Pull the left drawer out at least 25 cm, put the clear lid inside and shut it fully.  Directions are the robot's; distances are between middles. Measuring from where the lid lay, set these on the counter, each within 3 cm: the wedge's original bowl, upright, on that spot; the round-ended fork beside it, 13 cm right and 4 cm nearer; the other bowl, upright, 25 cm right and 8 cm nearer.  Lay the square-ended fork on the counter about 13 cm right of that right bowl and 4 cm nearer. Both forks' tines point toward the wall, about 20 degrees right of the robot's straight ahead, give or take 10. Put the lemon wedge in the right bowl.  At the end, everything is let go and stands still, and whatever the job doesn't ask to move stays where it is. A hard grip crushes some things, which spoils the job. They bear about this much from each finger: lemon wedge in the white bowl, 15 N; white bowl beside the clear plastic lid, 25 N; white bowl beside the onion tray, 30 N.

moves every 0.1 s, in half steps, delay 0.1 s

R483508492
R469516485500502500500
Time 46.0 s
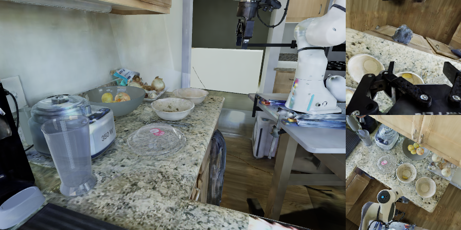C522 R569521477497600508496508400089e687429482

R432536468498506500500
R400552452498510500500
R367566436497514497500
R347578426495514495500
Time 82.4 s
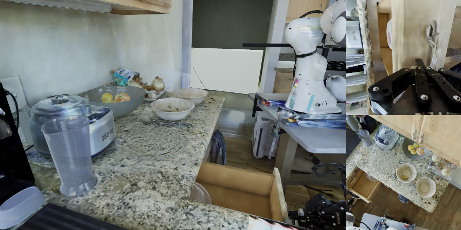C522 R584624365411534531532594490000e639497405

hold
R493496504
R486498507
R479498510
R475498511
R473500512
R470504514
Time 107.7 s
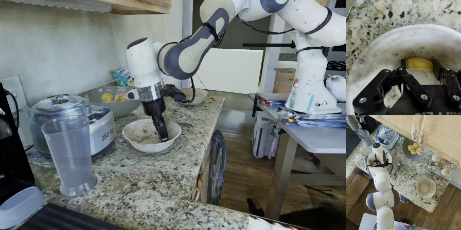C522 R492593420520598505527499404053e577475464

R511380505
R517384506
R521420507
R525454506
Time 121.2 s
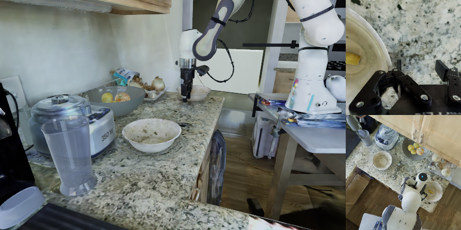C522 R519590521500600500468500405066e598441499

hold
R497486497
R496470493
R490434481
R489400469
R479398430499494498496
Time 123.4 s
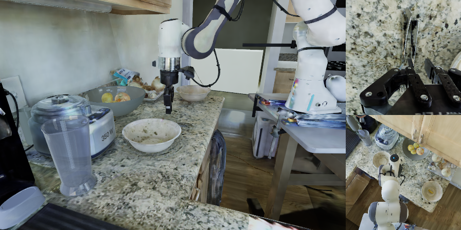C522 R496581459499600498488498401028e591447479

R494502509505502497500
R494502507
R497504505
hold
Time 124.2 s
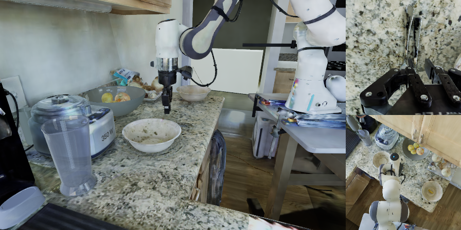C522 R495582460500600500487500401028e590448480

hold
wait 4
R494514499502500500492
R488530497502502500492
R482550496500502500494
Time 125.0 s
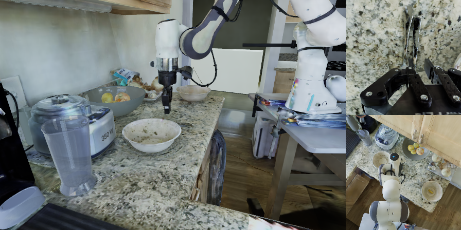C522 R495583460501600500487500401020e589450480

R477566493
R477570493
R477568495
R479556495
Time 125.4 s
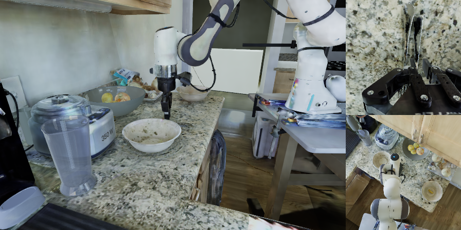C522 R495592460503600499486500401021e586454480

R481546495
R482528498503500507500
R482516498503500507500
R484508498503500507500
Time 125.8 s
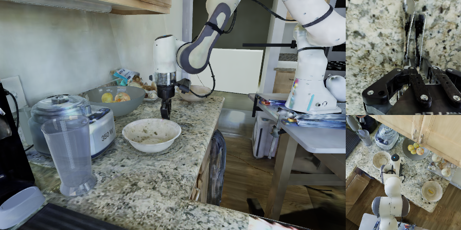C522 R494596459503600499486500401021e584457480

R484506498
R486506499
R488506499
R490506500
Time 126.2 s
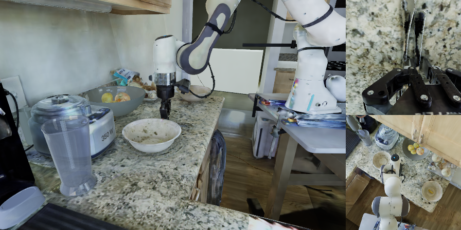C522 R493596459501600500486500401021e583457479

R494506499
R496504501
hold
hold
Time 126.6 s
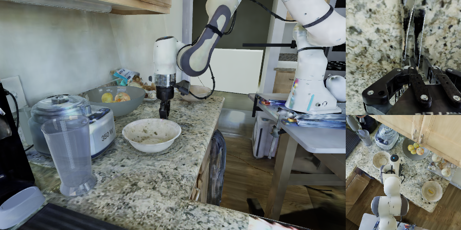C522 R492597459500600500486500401021e583458478

hold
hold
hold
hold
R502498499499500498478
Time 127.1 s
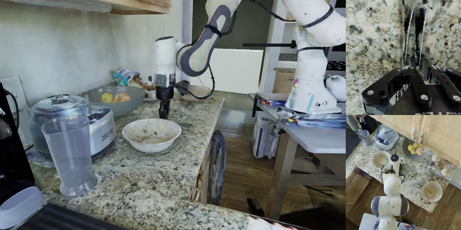C522 R492597459500600500486500401020e583458478

R502500499499500498478
R502500499499500498481
R502500499499500498491
R502500499499500498491
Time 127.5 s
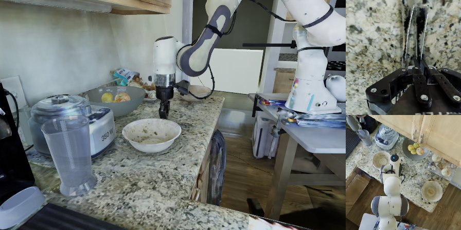C522 R492596459500600500486500401009e583458478

R502500499499500498491
hold
hold
hold
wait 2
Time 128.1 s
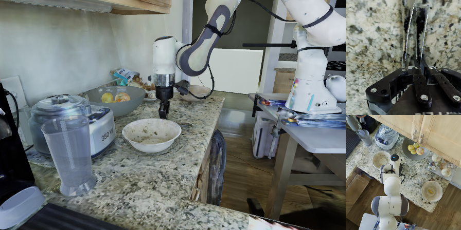C522 R492596459500600500486500401009e583458479

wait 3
R502480499
R502458499
R502438500
R502420500
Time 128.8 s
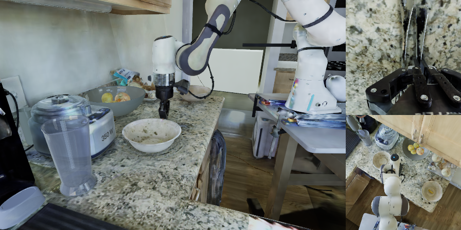C522 R492595459501600500486500401009e584457479

R503430503
R506448501
R510470502
R512484503
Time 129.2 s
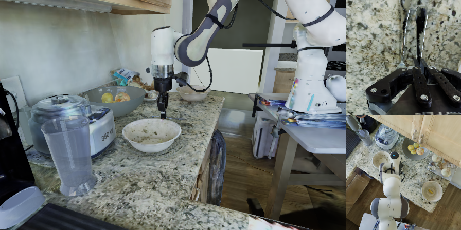C522 R491587459501600500486500401009e586454479

R512488503
R512488503
R512486503
R510486502
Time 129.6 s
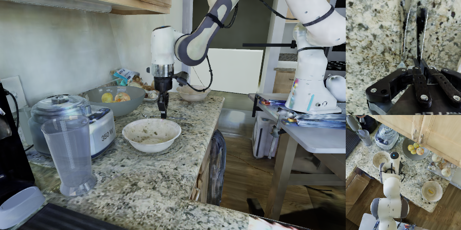C522 R492587459501600500486500401009e586453479

R506490501
R501494502
hold
R498504501
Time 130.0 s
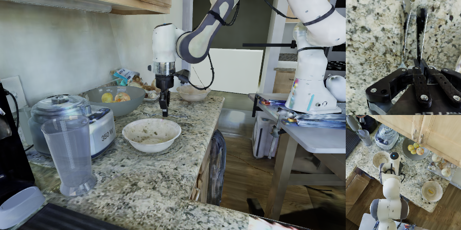C522 R493585459501600500486500401009e587452479

R496504501
R494504499
R494504499
R494504499
R494504499
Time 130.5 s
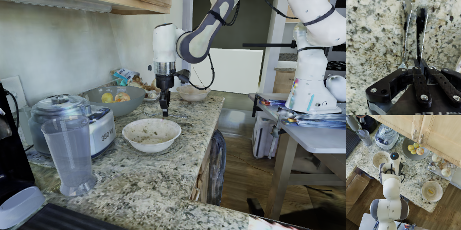C522 R493585459501600500486500401009e587452479

R496504499
R496504499
R498504500
R504504517502502500491
R512502536
R530500575506508499491
R545494607508510500491
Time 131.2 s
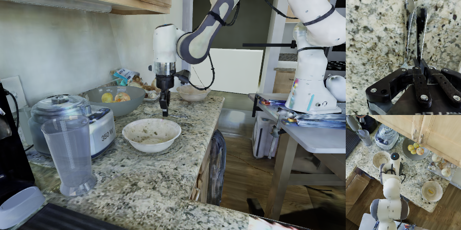C522 R493587463500600501485501401009e588451480

R563486638511514498491
R575478657511516498491
R583474665511516498491
R587474666513514499491
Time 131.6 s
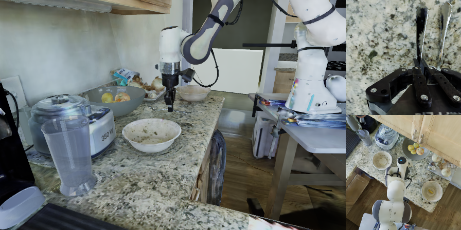C522 R502587489502600505475506403009e591447486

R588474662513514497491
R588476660513514497491
R580490644513512497491
R571504629511510498491
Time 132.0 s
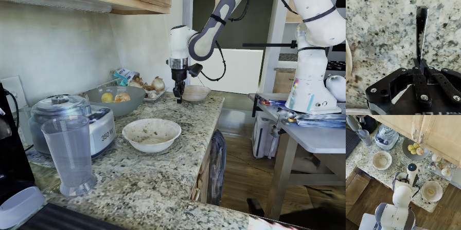C522 R512586511504599510467510406009e595443491

R550532585509506498491
R531554550506502499491
R516556520
R504554507
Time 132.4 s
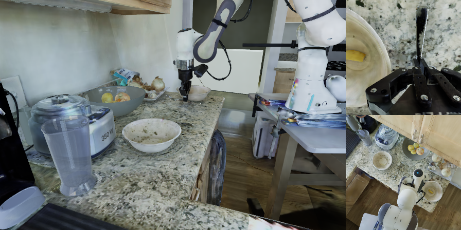C522 R519592521505599511464512408009e595444494

R499536506
R496518507
R494504507
R492498508
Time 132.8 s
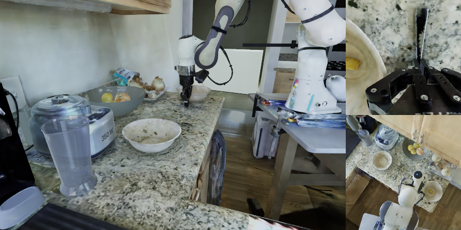C522 R520596521505599511464512408009e593446494

R492496508
R492496508
R492498506
R495500505
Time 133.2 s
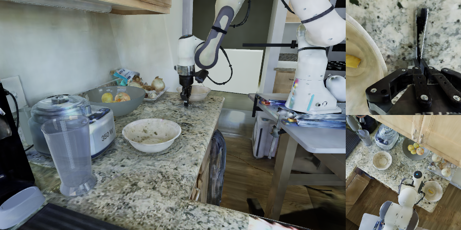C522 R519596522504599513465513407009e593446494

hold
hold
hold
hold
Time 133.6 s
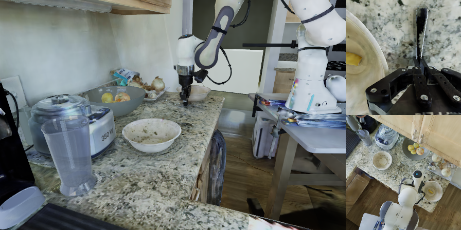C522 R518596522504599513465514407009e593446494

hold
hold
hold
hold
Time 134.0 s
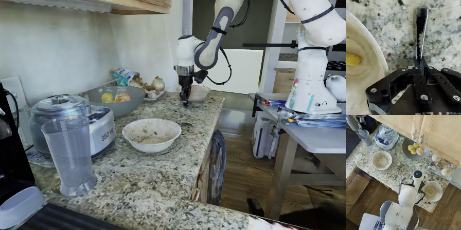C522 R518596523504599513465514408009e592446495

hold
hold
R502498499500500500514
R500498498500498500512
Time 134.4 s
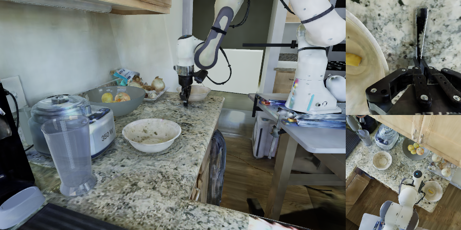C522 R518596523505599513465514408013e592446495

R500498498500498500512
hold
hold
hold
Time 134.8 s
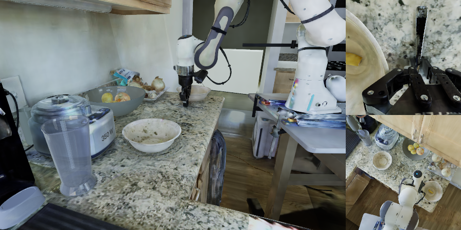C522 R518596522505599514465514407020e593446494

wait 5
R501482496
R501466494
R500428490
R499396485
R492378455496496501500
R487374425491492502500
